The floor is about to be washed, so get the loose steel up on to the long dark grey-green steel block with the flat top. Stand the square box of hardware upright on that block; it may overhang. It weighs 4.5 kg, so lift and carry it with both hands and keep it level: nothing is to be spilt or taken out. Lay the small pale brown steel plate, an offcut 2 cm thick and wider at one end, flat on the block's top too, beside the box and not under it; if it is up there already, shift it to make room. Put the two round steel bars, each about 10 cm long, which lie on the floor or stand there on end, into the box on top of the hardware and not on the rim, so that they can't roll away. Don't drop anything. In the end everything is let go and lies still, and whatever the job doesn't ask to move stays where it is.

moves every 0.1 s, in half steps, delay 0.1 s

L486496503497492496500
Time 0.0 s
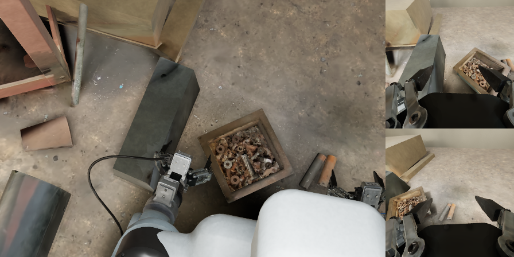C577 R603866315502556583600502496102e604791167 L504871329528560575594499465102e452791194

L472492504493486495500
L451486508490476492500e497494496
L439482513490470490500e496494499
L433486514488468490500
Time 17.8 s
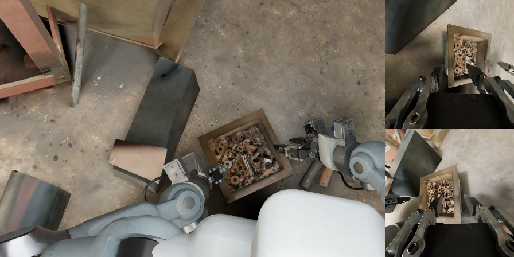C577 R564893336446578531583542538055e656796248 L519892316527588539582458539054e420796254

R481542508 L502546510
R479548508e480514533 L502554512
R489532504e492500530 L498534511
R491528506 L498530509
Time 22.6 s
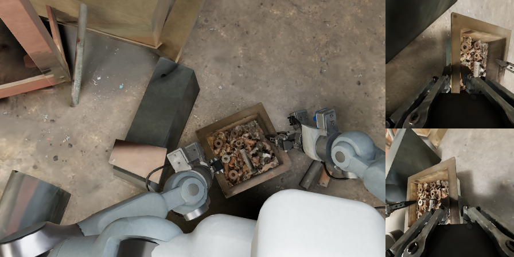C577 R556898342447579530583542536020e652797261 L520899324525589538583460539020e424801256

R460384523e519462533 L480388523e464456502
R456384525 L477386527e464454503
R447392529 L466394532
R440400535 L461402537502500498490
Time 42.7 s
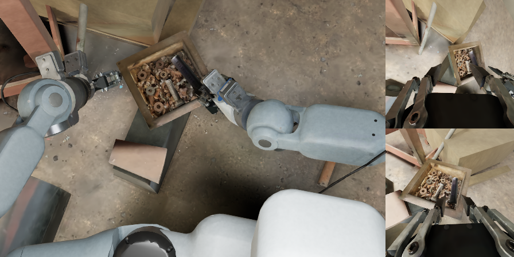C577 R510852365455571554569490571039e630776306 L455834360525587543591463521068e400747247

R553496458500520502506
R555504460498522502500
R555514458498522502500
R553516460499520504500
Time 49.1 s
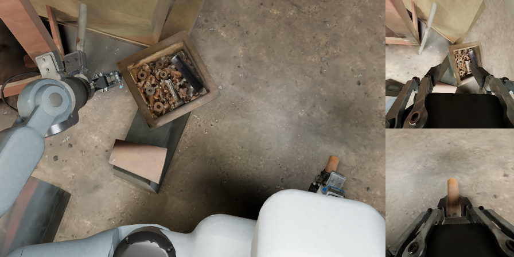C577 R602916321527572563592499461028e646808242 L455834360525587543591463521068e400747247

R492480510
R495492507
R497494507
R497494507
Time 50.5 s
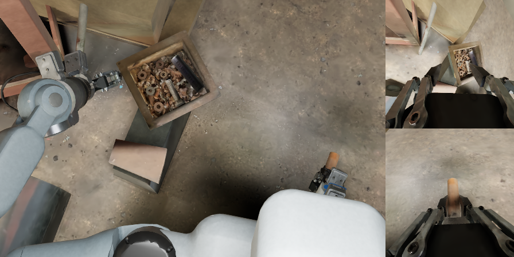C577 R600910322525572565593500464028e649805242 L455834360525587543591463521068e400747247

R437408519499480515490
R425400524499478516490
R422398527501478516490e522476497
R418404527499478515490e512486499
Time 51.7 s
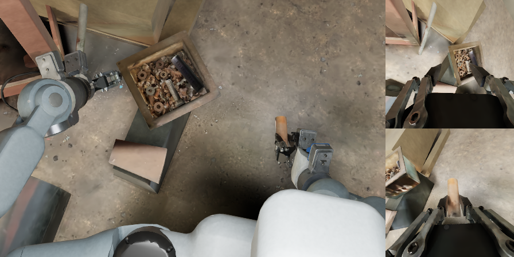C577 R559867337481575564597523502028e655797252 L455834360525587543591463521068e400747247

R430464525500488510490
R431466523500488508490
R432466526500488508490
R436468526500488510490
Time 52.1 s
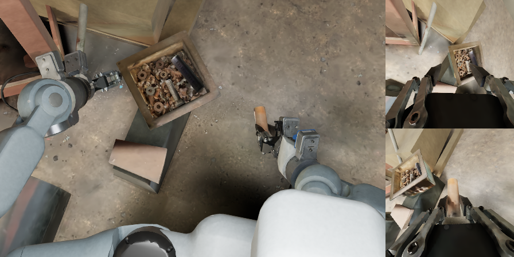C577 R547861341472574562596528510028e650800256 L455834360525587543591463521068e400747247

R434468526500486510490
R436470526500486508490
R434468526500488508490e463520530
R434468526498488509490e461520529
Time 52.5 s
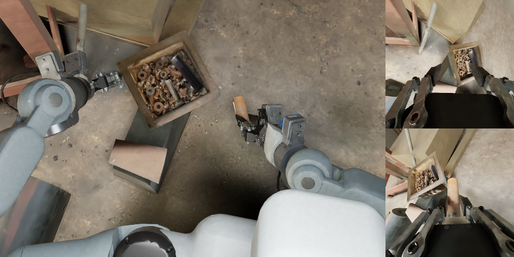C577 R533855346461572558592534520028e645803264 L455834360525587543591463521068e400747247

R431470523498488511490
R432472526500488510490
R432474526500486510490
R432476526498486509490
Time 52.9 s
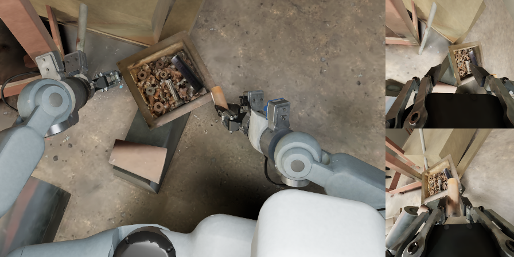C577 R519849351452569553588540528028e637805271 L455834360525587543591463521068e400747247

R432480526498488509490
R430482527500488510490
R430488525498486511490e469482556
R430498525498486509490e470476559
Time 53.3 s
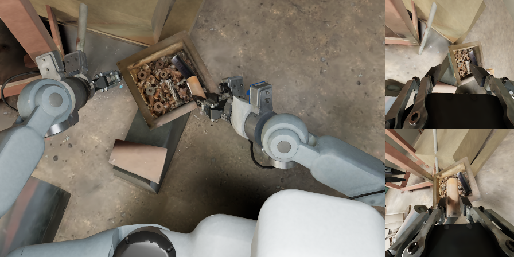C577 R506845355443566548582545536028e630805279 L455834360525587543591463521068e400747247

R430504529500486508490
R432516525498488509490
R434524524497488507490
R439538523499490504490e460482543
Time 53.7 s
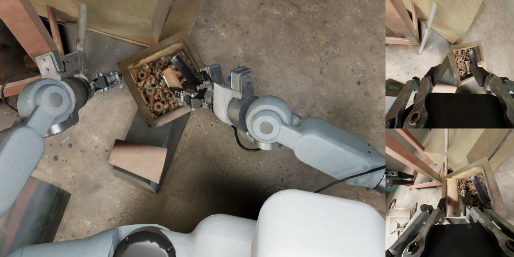C577 R492846361434563541575550543028e623802289 L455834360525587543591463521068e400747247

R447542521499492504490e465480540
R470532514498494502490
R479530508
R481530508
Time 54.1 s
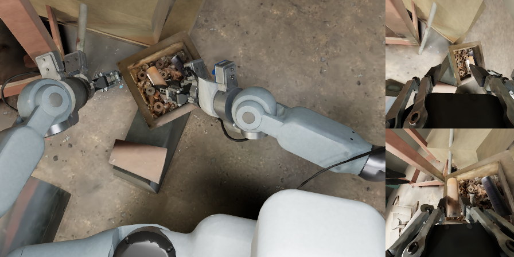C577 R484852364431562538572552547028e617800295 L455834360525587543591463521068e400747247

R480530502e484496512
R484526501498498502490e488492513
R490514500
R490510502
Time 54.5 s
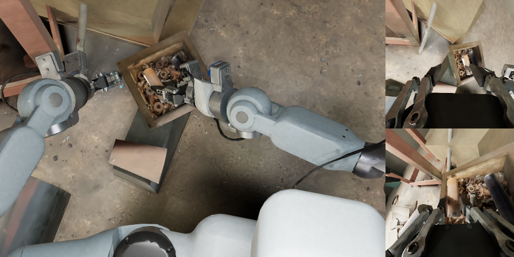C577 R481858365430562537571552547028e614799296 L455834360525587543591463521068e400747247

R490510502
R490512500
R489514498
R489514498
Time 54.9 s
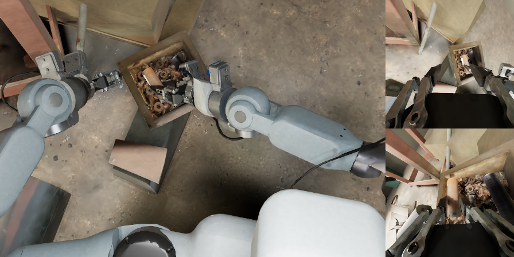C577 R481861366430562537571552547028e613800297 L455834360525587543591463521068e400747247

R489512498
R491506498
R491500496
R491498496
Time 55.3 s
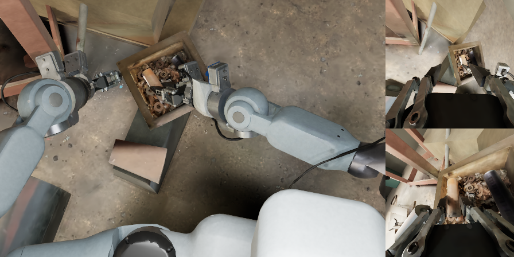C577 R481863366431562537571552547028e612800296 L455834360525587543591463521068e400747247

R491498496
R491498496
R493498497
hold
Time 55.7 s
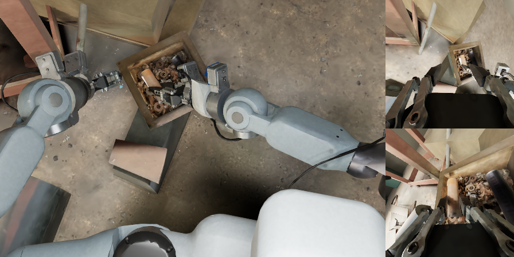C577 R480863366430561537571552548028e612800296 L455834360525587543591463521068e400747247

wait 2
R500500498500500502514
R500500500500500500513
R502502500500500500512
R504504499
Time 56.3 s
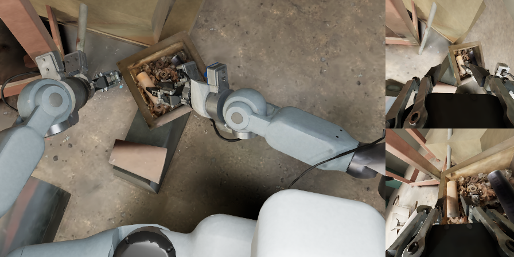C577 R479862366429560537570553548038e612800296 L455834360525587543591463521068e400747247

R504504499
R504504499
R504504499
R517484492
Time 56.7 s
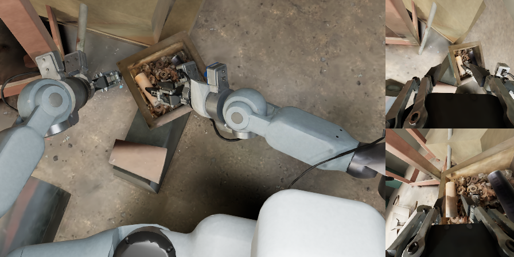C577 R479862366429560537570553548040e613800296 L455834360525587543591463521068e400747247

R530464486
R533430483501504496515
R531406481502506491515
R509406486503506493527
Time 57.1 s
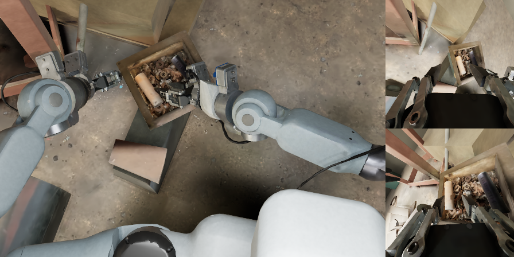C577 R485857364432563538573551545044e618799295 L455834360525587543591463521068e400747247

R499426494503506493519
R493462497501504496513
R491480498e499488513
Re502490508
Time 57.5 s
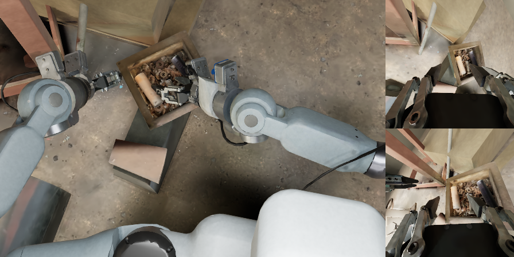C577 R487843362437565542577547543070e619797297 L455834360525587543591463521068e400747247

hold
hold
hold
hold
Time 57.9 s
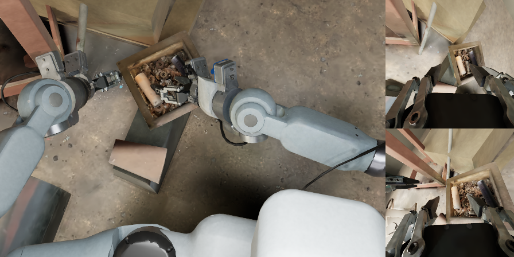C577 R486842362437565542577547543071e619796298 L455834360525587543591463521068e400747247

hold
hold
hold
hold
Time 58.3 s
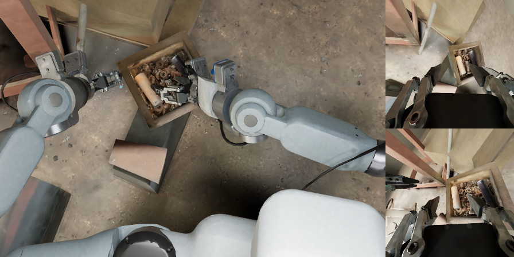C577 R486842362437565542577547543071e619796298 L455834360525587543591463521068e400747247

hold
hold
hold
hold
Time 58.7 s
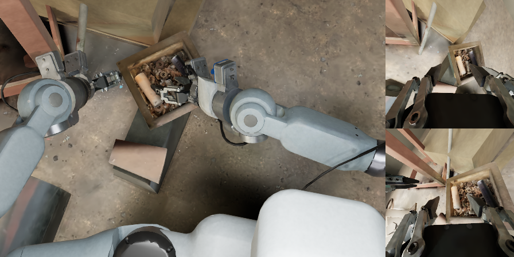C577 R486842362437565542577547543071e619795298 L455834360525587543591463521068e400747247

hold
hold
hold
hold
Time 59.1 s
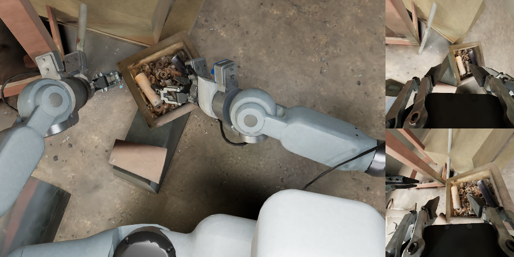C577 R486842362437565542577547543071e619795298 L455834360525587543591463521068e400747247

done
